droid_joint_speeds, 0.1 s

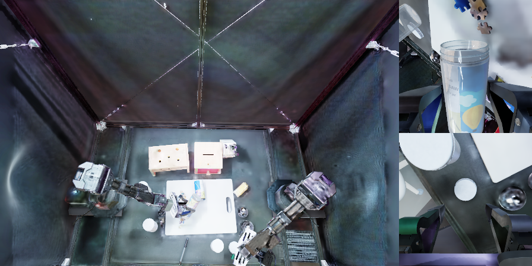R joints 40 4 19 -1 63 -113, -230 -185 100, -2 2 -100, 89 -45 -2, 62. L joints -8 9 52 -4 -29 136, -54 32 67, -9 -84 -54, 72 32 -61, 45. Camera -229 18 1237, 45 -2 -89, 1 -100 2

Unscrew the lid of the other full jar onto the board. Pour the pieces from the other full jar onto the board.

[0.01, 0.00, 0.00, 0.00, 0.00, 0.00, 0.00, -0.01, 0.02, 0.01, -0.01, -0.05, 0.00, 1.00]
